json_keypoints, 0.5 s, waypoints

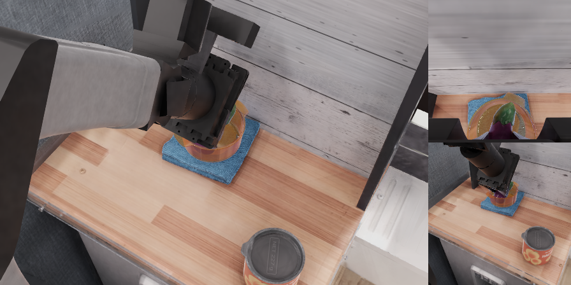R 360 57 43, 66 -1 -75, 0 -100 1, 29. Camera 10 -169 600, 49 30 -81, 52 -85 0
{"arm": {"points": [280.7, 58.0, 132.9, 359.8, 81.9, 42.5, 359.7, 32.5, 42.8]}}

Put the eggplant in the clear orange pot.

{"arm": {"points": [282.6, 58.8, 133.4, 362.7, 68.3, 44.0, 362.6, 48.3, 44.0]}}
